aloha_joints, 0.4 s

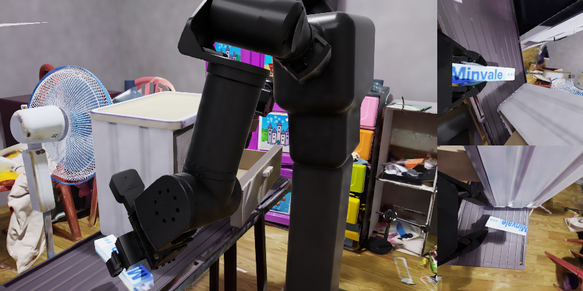R joints -24 -48 45 -129 -129 39 -81, 308 -99 130, 22 21 -95, 14 -97 -18, 68. L joints 136 70 62 -96 73 -36 -19, 201 562 99, 66 -24 -71, -32 -95 3, 36. Camera -286 998 540, 50 -82 -29, -85 -52 0
[2.371, 1.217, 1.081, -1.674, 1.275, -0.627, -0.337, 0.39, -0.414, -0.834, 0.777, -2.252, -2.260, 0.689, -1.416, 0.72]

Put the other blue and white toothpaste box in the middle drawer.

[2.373, 1.208, 1.078, -1.681, 1.270, -0.631, -0.339, 0.24, -0.540, -0.639, 0.968, -1.957, -2.152, 0.479, -1.555, 0.73]
